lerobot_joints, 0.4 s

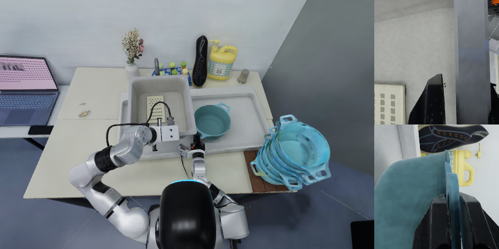R joints -24 -12 43 -11 -84 51 22, 372 -72 128, 100 -1 -6, 6 -2 100, 5. L joints -107 70 -54 -24 -51 65 -49, 298 50 265, 43 -49 -76, -89 -7 -46, 15. Camera -21 27 868, 51 -7 -86, -4 -100 5
{"right_j1.pos": -23.8, "right_j2.pos": -11.9, "right_j3.pos": 43.0, "right_j4.pos": -11.4, "right_j5.pos": -84.1, "right_j6.pos": 51.0, "right_j7.pos": 21.8, "right_grip.pos": 6, "left_j1.pos": -107.2, "left_j2.pos": 69.6, "left_j3.pos": -54.4, "left_j4.pos": -23.5, "left_j5.pos": -50.6, "left_j6.pos": 64.8, "left_j7.pos": -49.2, "left_grip.pos": 19}

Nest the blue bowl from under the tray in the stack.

{"right_j1.pos": -22.8, "right_j2.pos": -13.5, "right_j3.pos": 42.7, "right_j4.pos": -14.3, "right_j5.pos": -86.5, "right_j6.pos": 52.3, "right_j7.pos": 21.8, "right_grip.pos": 0, "left_j1.pos": -107.2, "left_j2.pos": 69.6, "left_j3.pos": -54.4, "left_j4.pos": -23.5, "left_j5.pos": -50.6, "left_j6.pos": 64.8, "left_j7.pos": -49.2, "left_grip.pos": 0}
